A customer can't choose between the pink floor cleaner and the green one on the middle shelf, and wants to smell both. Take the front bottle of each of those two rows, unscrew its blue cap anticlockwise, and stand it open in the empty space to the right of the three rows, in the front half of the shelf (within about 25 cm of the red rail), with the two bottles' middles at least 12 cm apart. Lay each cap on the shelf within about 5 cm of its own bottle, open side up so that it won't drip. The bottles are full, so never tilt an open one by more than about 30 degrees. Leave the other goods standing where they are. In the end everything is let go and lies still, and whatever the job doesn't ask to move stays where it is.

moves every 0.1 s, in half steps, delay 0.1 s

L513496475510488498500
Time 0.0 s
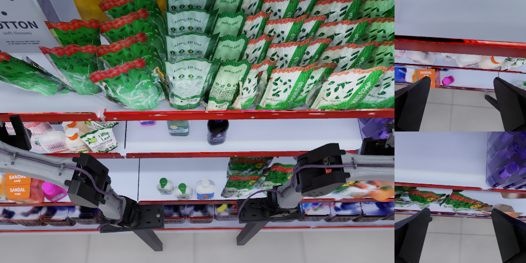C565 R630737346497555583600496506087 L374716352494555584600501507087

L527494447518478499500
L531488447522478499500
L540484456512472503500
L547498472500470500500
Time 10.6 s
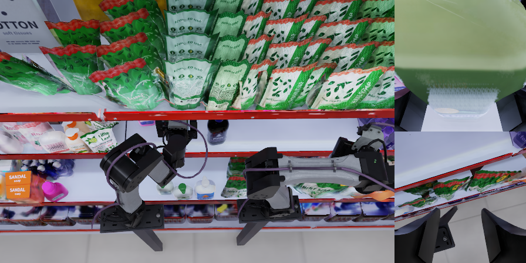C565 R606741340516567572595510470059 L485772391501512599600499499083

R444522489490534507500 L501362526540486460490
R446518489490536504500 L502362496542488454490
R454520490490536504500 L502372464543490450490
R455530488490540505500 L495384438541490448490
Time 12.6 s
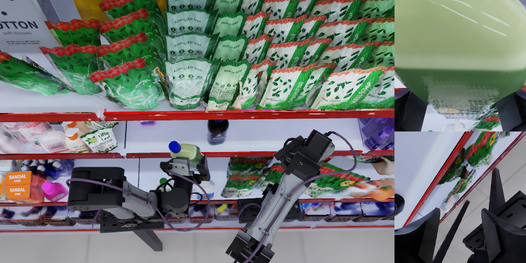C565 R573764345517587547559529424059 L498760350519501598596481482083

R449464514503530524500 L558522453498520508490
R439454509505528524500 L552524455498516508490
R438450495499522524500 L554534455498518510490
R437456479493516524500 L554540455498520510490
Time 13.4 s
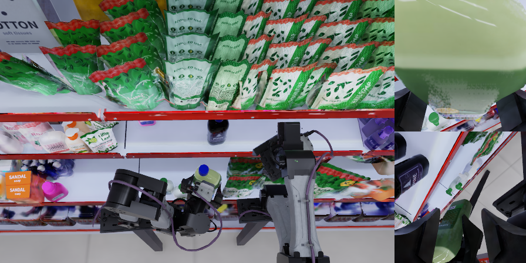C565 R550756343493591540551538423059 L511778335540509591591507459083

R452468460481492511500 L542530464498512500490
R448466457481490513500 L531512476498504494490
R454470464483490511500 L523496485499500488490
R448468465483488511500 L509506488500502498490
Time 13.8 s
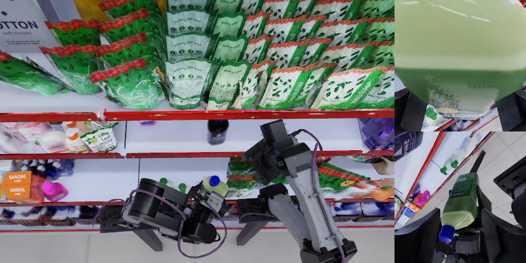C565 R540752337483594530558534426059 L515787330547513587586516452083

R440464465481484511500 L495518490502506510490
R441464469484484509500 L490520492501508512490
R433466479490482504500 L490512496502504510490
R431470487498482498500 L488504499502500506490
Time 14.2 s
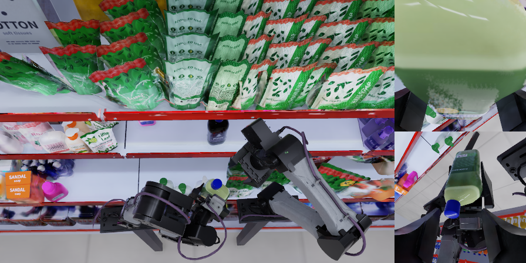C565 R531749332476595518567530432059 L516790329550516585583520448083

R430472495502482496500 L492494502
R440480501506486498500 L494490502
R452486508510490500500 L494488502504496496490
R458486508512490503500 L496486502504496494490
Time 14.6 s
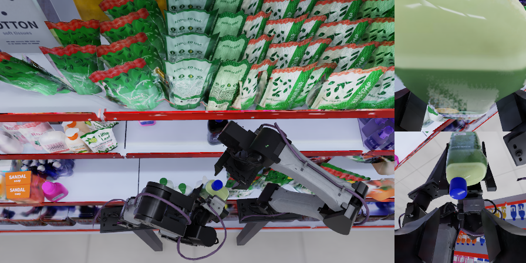C565 R521747326479597508579522442059 L515792329551518584581523446083

R461484510512492507500 L496484502504496494490
R475490515512498505500 L496484502502496494490
R487494515510502504500 L494484504504496494490
R495500516510504502500 L494484504504496494490
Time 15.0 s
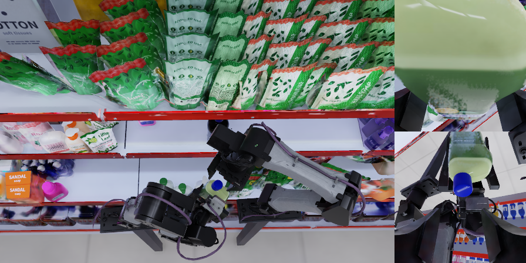C565 R518748325480598506583520447059 L515792328551518584581523446083

R499504514508504502500 L496484504504494494490
R501508512508504500500 L496484502504494496490
R504506508506502500500 L496484502504494496490
R502500504506500502500 L496484502504494496490
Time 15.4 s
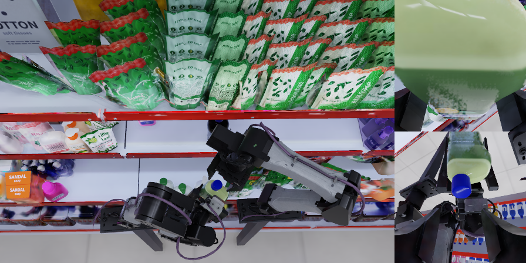C565 R518749325481598505583519447059 L515792328551518584581523446083

R500498506508502502500 L500482502504494494490
R500498506508502502500 L500482502502494492490
R500498508508502502500 L500480502502494492490
R502498510508502502500 L500480502502494492490
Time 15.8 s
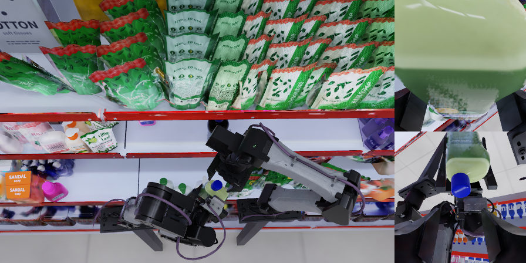C565 R518749325481598505583519448059 L514792329551518584581524446083

R502498510508502502500 L500480502502494492490
R502498510508502502500 L500480502502494492490
R502498510508502502500 L502480502502494492490
R502498510508502502500 L502480502504494492490
R502498510506502502500 L502480502504494492490
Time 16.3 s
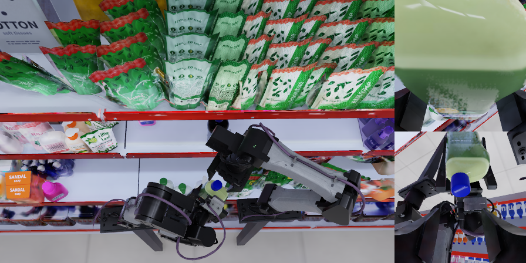C565 R518749325481598506583519448059 L514793329551519584581524446083

R500498508506502502500 L502480502502494492490
R500498506 L502480502502494492490
R500500504 L502480502502494492490
R500500504 L502480502502496492490
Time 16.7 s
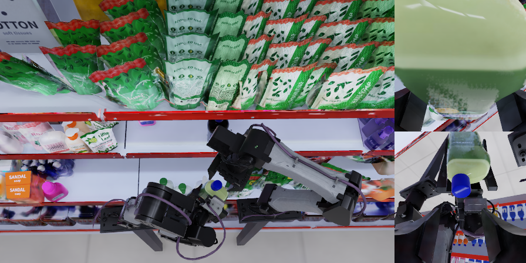C565 R518749325480598507583520448059 L514793329551519584581524446083

R498500504 L502480502502494492490
R498498504 L502480502502494492490
R498500504 L502478502504494492490
R498498504 L502478502504494492490
R498498504 L502478502504494492490
R498500504 L502478502502494492490
R498498504 L502478502502494492490
R498498504 L502478502504494492490
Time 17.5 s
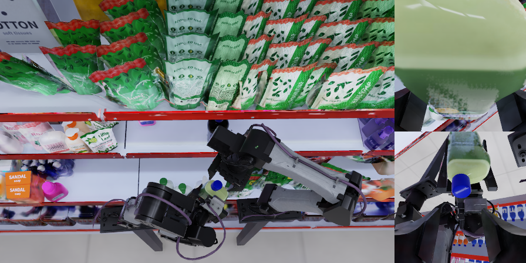C565 R518749325480598507583520448059 L514793329551519584580525446083

R498500504 L502478502502494490490
R498500504 L502478502502494490490
R498500504 L502478502502494490490
R498498504 L502478502502494490490
R498498504 L502478502502494490490
R498498504 L502478502502494490490
L502478502502494490490
L502478502502494490490
L502478502502494490490
L502482502502496492490
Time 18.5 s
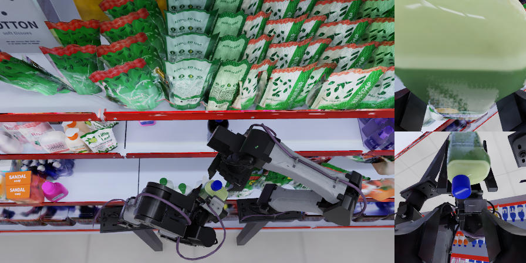C565 R518749325480598508583521448059 L514792328551518584581524446083

L500488502502496496490
L500494500
hold
hold
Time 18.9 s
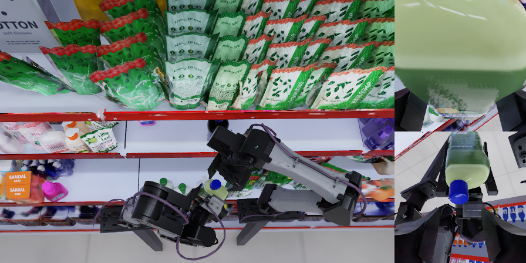C565 R518749326480598508583521448059 L514790329550516585583521448083

hold
hold
hold
hold
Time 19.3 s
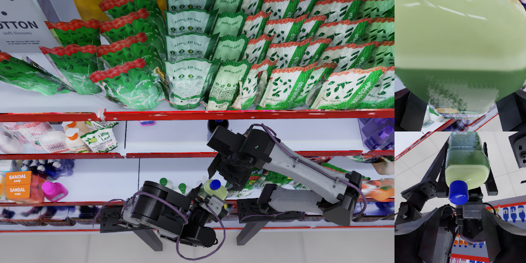C565 R518749326480598508582521448059 L514790329549516586583522448083

hold
hold
hold
hold
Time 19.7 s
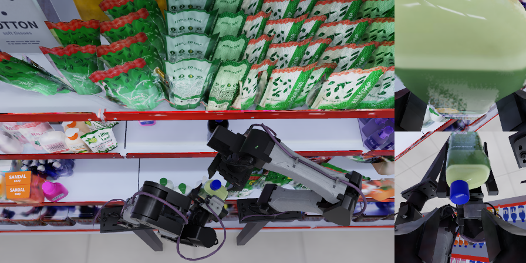C565 R518749326480598508582521448059 L514790329549516586583523448083

hold
R488514507502502502500
R477524515504504504500
R477526515504504502500
R484534507
R488536501
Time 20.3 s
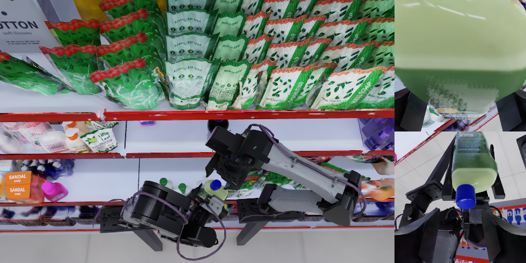C565 R515751328478597511581525446059 L514790329549516586583523448083

R492540498
R494536498498500494500
R496530498498500494500
R498528498496500494500
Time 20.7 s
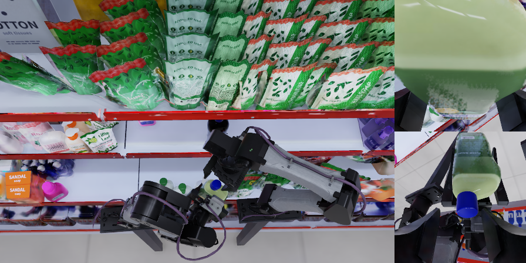C565 R514755327478597511581524446059 L514790329549516586583523448083

R500528496496498494500
R502526496496498494500
R504520490494496494500
R507514486494496494500
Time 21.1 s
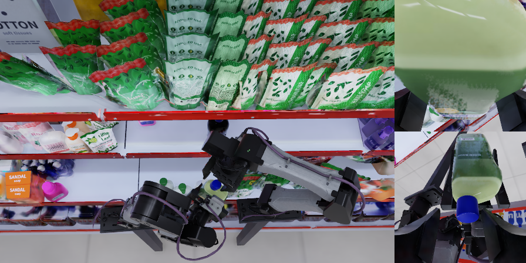C565 R514757327479597511581524446059 L514790329549516586583523448083

R507512486494496494500
R507512488494496494500
R509512488494496494500
R509512488494496494500
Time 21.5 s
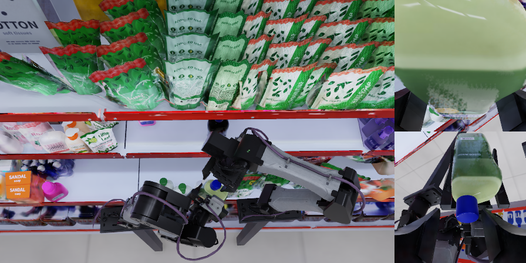C565 R514757327479597511581524447059 L514790329549516586583523448083

R509512488494496496500
R508512490494496494500
R509512488494496494500
R509512488494498496500
R509512488494498494500
R509512488494496494500
R508512490494496494500
R509512488494496494500
R509512488494496496500
R513514481490494496500
R515516473486490495500
R518516469486490497500
R518514469486490497500
R515514471488490497500
R509510480492494498500
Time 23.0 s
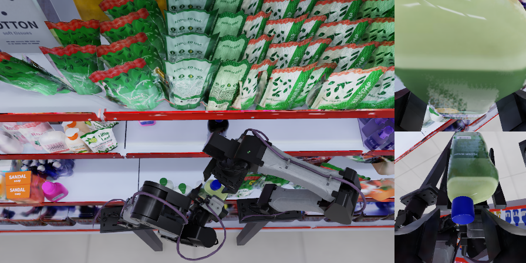C565 R515758326479597509582523448059 L514790329549516586583523448083

R507508488494496498500
R504504494496498498500
R502504498498500498500
R502504496
R502504496
R502504496
R502504496
R502504496
R502504496
R502504496
R502504496
R502504496
R502504496
R502504496
R502504496
R502502496
R502502496498500498460
R502502496498500498460
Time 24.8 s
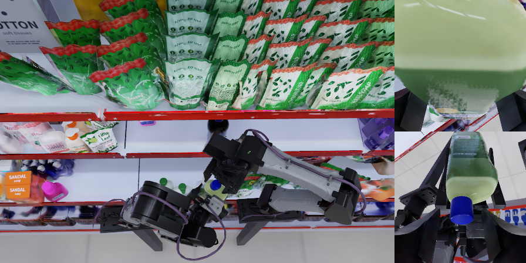C565 R515758326479597509582522448043 L514790329549516586583523448083

R502502498498500498460
R500502498500500500472
R500502498500500500472
R500502498500500500472
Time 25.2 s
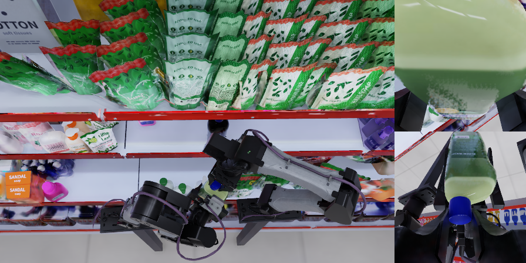C565 R515758326480598508583522448030 L514790329549516586583522449083

R500502498508456496490
R500502498518412491490
R500500498529372489490
R500498498535350488490
R502498500537338488490
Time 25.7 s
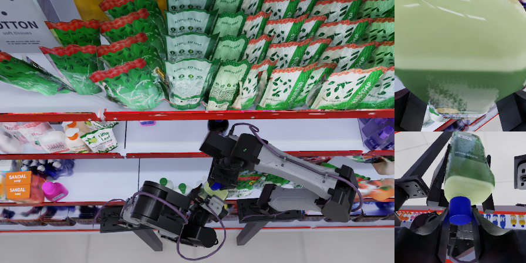C565 R515758325479598508597521490030 L514790329549516586583522448083

R502498502539334488490
R502498504539336486490
R502496506539336488490 L500496504
R518486503527382485490 L500496504
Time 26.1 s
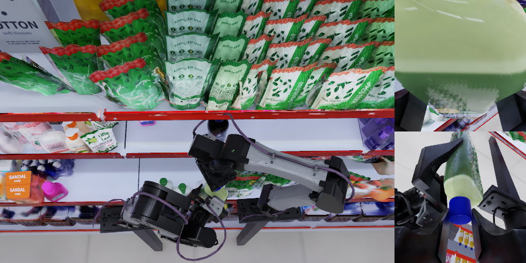C565 R514759324479598507575511566030 L514791328550517585582523447083

R532478500515428485490 L500496504
R536466500507466484490 L500496504
R540456498505482484490 L498498504
R540450498505490486490 L496500506
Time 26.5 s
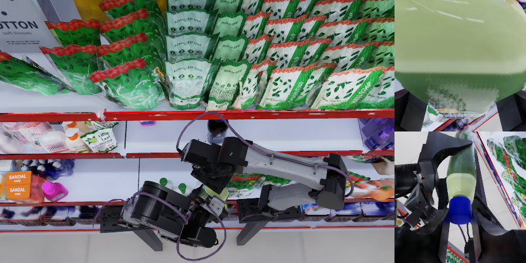C565 R515756324478597506554507584029 L515790328551517585582522447083

R536454500505494486490 L496500506
R534466500505496488490 L494500506
R526472501504496490490 L494502504
R518476505504496492490 L494502504
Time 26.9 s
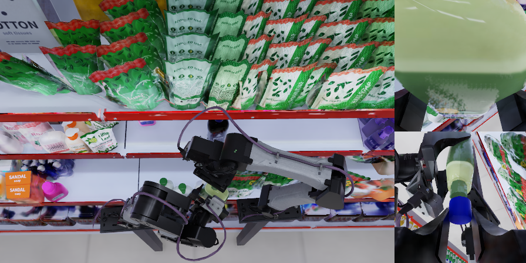C565 R518750324481598506552505585029 L515790328550516585582521447083

R508478506506498496490 L498508504502500504490
R502482506506498498490 L504512502500500506490
R502488506506498500490 L506518500500502508490
R498488506 L508524498499504512490
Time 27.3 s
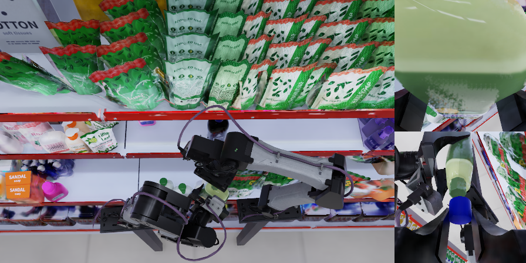C565 R518749324481598506551505586029 L516789328551515585583519447083

R496488506506498504490 L506530498499506516490
R494488506506498504490 L504534500499506518490
R494488506506498504490 L502534500499506518490
R496488506506498504490 L498532502499504518490
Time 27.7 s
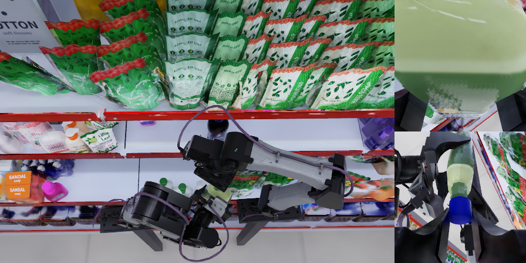C565 R518749324481598506551505586029 L518789327551516584582519446083

R496488506506498502490 L494530504499504518490
R496488506506498502490 L492530504499504518490
R496488506506498502490 L490530505499504516490
R496488506506498502490 L492528506499502514490
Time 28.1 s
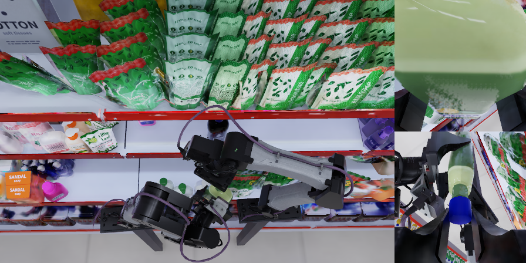C565 R518749324481598506551505586029 L519790327552516584582520446083

R496488506506498502490 L492526506499502514490
R496490506 L492526506499502514490
R498492504 L492526506499502514490
L492526504499502514490
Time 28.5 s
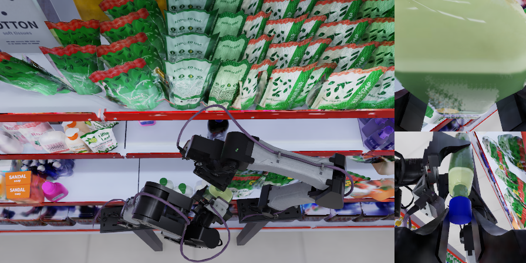C565 R517747324479597508550504586029 L519790327552517584582520446083

L492526504499502514490
L492524504499502512490
L494522504500502510490
L494522504500502510490
